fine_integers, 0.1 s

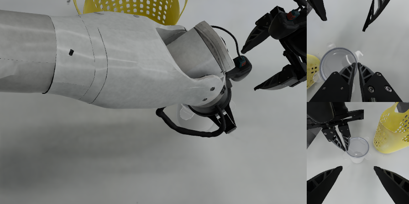R 456 -194 186, -10 57 -82, 98 18 0, 82. L 394 -115 149, 16 -31 -94, -90 -44 0, 5. Camera 98 11 809, 42 -1 -91, -2 -100 0
45551,-19435,18634,-16790,-20068,-5344,8240,39369,-11480,14902,24762,-15501,4496,542

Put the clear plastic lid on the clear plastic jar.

45558,-19462,18622,-16788,-20077,-5325,8240,39376,-11482,14530,24784,-15536,4503,0
